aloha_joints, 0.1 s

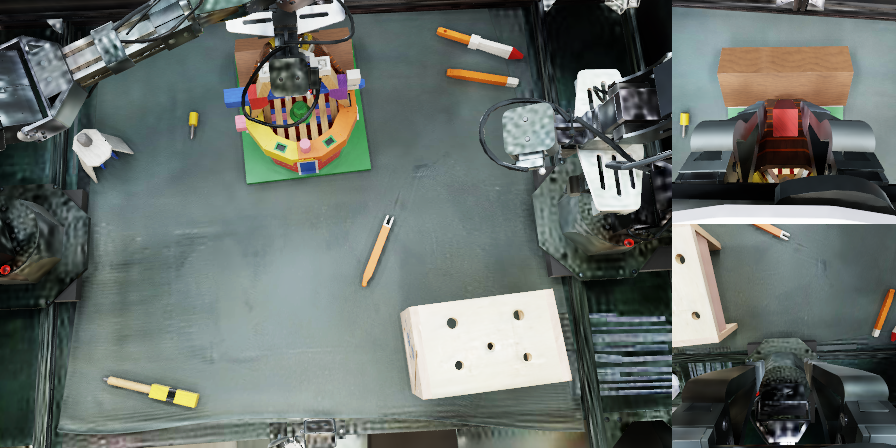R joints -2 -40 25 0 102 0, 4 -317 284, 1 3 -100, 100 -3 1, 36. L joints 23 30 -34 17 88 109, 269 16 203, 30 2 -95, 6 -100 0, 28. Camera -191 -26 901, 23 -2 -97, -5 -100 0
[0.406, 0.516, -0.587, 0.291, 1.538, 1.905, 0.44, -0.041, -0.696, 0.428, -0.003, 1.784, 0.005, 0.56]

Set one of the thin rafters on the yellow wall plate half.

[0.390, 0.515, -0.687, 0.290, 1.634, 1.909, 0.46, -0.032, -0.603, 0.438, 0.010, 1.712, 0.193, 0.57]
